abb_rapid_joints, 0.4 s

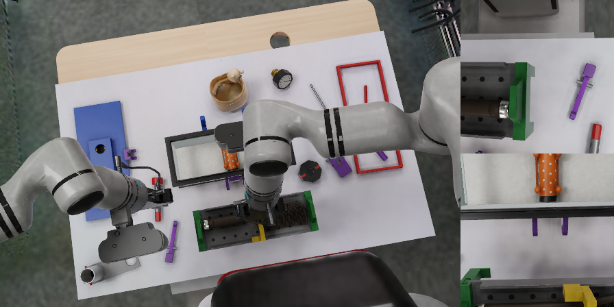R joints 75 106 -150 -80 86 76 80, 171 -25 154, -26 1 -97, 0 -100 -1, 7. L joints -45 -77 148 102 -71 -63 112, 234 160 144, -5 -16 -99, -3 99 -16, 15. Camera 155 35 984, 18 -3 -98, -17 -98 0
T_ROB_R: MoveAbsJ [75.0,105.5,-150.2,-79.9,85.8,75.5,80.1], vmax, fine, tool0;
T_ROB_R: g_MoveTo 7.3;
T_ROB_L: MoveAbsJ [-44.8,-77.2,147.9,102.0,-71.3,-62.8,112.2], vmax, fine, tool0;
T_ROB_L: g_MoveTo 15.4;

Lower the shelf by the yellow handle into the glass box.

T_ROB_R: MoveAbsJ [82.7,101.6,-146.9,-83.3,87.2,79.6,52.5], vmax, fine, tool0;
T_ROB_R: g_MoveTo 0.0;
T_ROB_L: MoveAbsJ [-26.4,-62.9,138.1,97.5,-78.9,-45.2,138.5], vmax, fine, tool0;
T_ROB_L: g_MoveTo 14.6;
